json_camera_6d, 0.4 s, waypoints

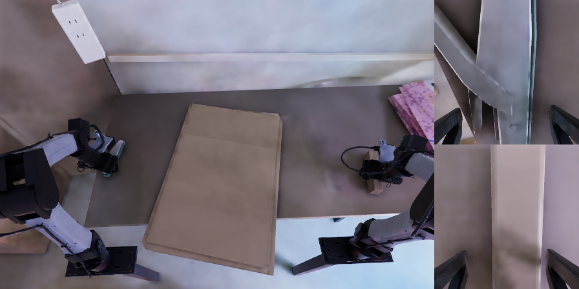R 565 108 910, 7 22 97, 99 14 -10, 71. L -422 85 943, 5 38 92, 98 18 -13, 80. Camera 863, -1 -52 -85
{"right": {"position": [0.565, 0.108, 0.910], "rotation": [0.159, -0.964, 0.211, 0.985, 0.141, -0.099], "gripper": 0.071}, "left": {"position": [-0.422, 0.085, 0.943], "rotation": [0.212, -0.907, 0.364, 0.976, 0.176, -0.131], "gripper": 0.080}}

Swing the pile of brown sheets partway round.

{"right": {"position": [0.557, 0.070, 0.865], "rotation": [0.126, -0.971, 0.205, 0.991, 0.116, -0.062], "gripper": 0.072}, "left": {"position": [-0.414, 0.056, 0.907], "rotation": [0.209, -0.906, 0.369, 0.974, 0.162, -0.156], "gripper": 0.080}}
